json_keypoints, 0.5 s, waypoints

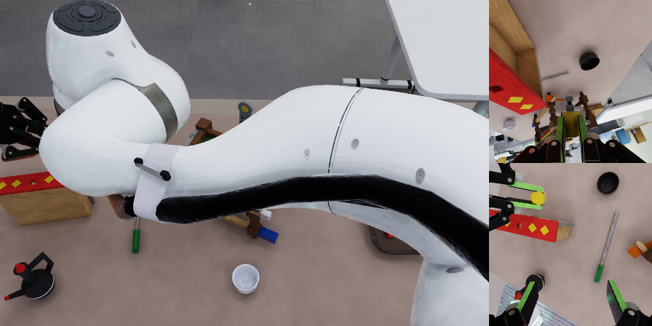R 421 234 209, 11 31 -94, 38 -89 -25, 88. L 508 346 176, 21 -64 -74, 97 7 22, 20. Camera 12 -52 743, 63 2 -78, 3 -100 0
{"right": {"points": [408.0, 196.4, 322.3, 401.0, 282.0, 222.6, 442.0, 186.2, 195.6]}, "left": {"points": [482.6, 422.6, 264.8, 527.1, 346.9, 180.6, 488.4, 344.2, 171.9]}}

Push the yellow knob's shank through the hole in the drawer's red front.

{"right": {"points": [399.9, 262.3, 304.7, 376.0, 357.0, 216.6, 427.0, 271.3, 176.3]}, "left": {"points": [442.5, 477.0, 258.5, 474.5, 381.0, 193.3, 454.8, 377.7, 191.6]}}
